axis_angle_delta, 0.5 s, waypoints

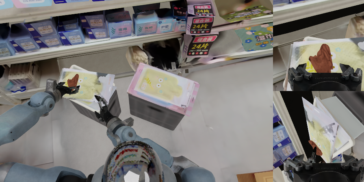R 414 212 615, 69 59 -41, -57 10 -81, 102. L 546 359 578, 65 -17 -74, -25 -97 0, 88. Camera 26 -8 1676, 40 0 -92, -1 -100 0

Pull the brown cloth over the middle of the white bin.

right position: 0.0 0.0 0.0; rotation: -0.81 0.57 0.13 0.1; gripper: 10.4
left position: 1.3 -0.3 -1.3; rotation: 0.69 -0.02 -0.72 0.8; gripper: 8.8
